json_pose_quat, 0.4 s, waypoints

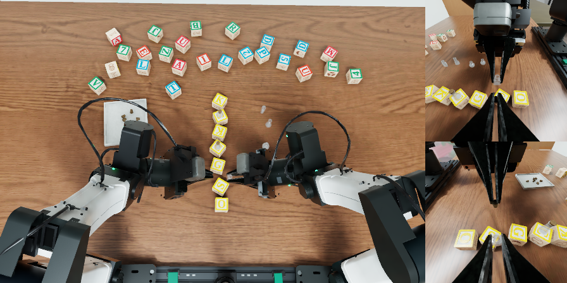R 223 -15 69, -1 91 -41, 100 2 4, 14. L 221 42 96, 7 -90 -42, -100 -6 -3, 7. Camera 20 42 877, 34 -1 -94, 0 -100 2
{"right": {"position": [0.223, -0.015, 0.069], "rotation": [0.376, -0.580, -0.609, -0.390], "gripper": 0.014}, "left": {"position": [0.221, 0.042, 0.096], "rotation": [0.360, 0.608, -0.584, 0.400], "gripper": 0.007}}

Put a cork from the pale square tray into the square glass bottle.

{"right": {"position": [0.215, -0.016, 0.058], "rotation": [0.384, -0.591, -0.604, -0.372], "gripper": 0.010}, "left": {"position": [0.213, 0.040, 0.089], "rotation": [0.384, 0.608, -0.578, 0.386], "gripper": 0.003}}
